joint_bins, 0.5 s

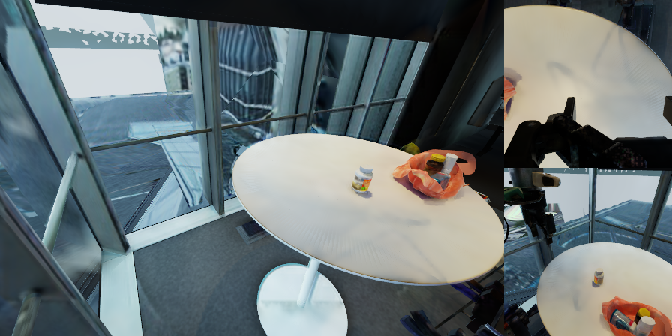R joints 1 -35 1 -144 -1 109 1, 364 5 333, 2 -2 -100, -4 100 -2, 86. Camera 291 550 427, 74 -45 -50, -51 -86 2

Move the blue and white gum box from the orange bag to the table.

106 151 123 134 122 141 158 193
